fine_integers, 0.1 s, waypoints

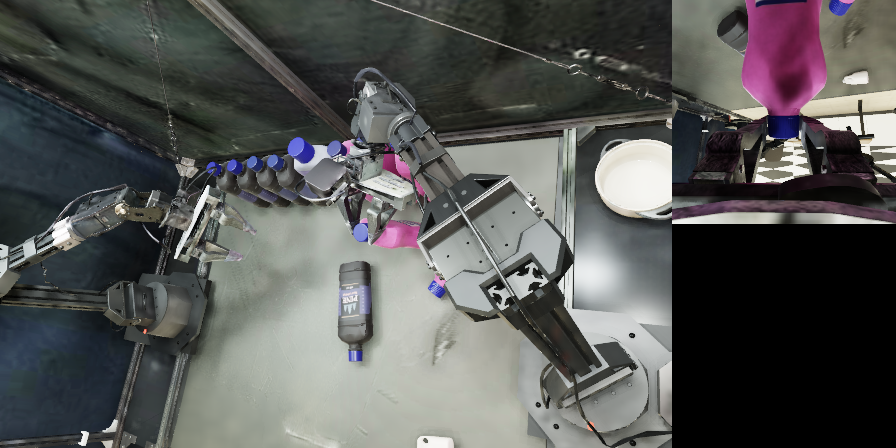R 167 -150 210, -73 34 -59, -41 -91 -2, 30. L 146 116 199, -8 -50 -87, -76 59 -27, 53. Camera 0 -500 823, 24 54 -81, 16 -84 -51
16699,-14982,21023,-25770,5359,12929,3026,14571,11574,19945,11503,-25389,6279,5335

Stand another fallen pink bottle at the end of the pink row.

17390,-14846,22518,-25178,5547,13197,0,14187,10570,19470,11478,-25480,6349,5434
